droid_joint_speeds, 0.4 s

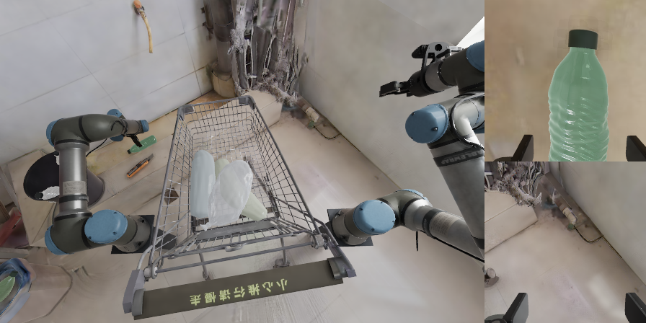R joints -74 -54 -112 -78 82 16, 372 -544 842, 49 -1 -87, -3 -100 0, 87. L joints 101 -10 66 -142 -93 -113, 689 731 75, -5 -3 -100, 83 55 -6, 84. Camera -149 -21 1429, 44 0 -90, -3 -100 -2

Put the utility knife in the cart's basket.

[0.00, 0.00, 0.00, 0.00, 0.00, 0.00, 0.00, 0.00, -0.06, 0.04, 0.02, 0.00, 0.00, 0.04]
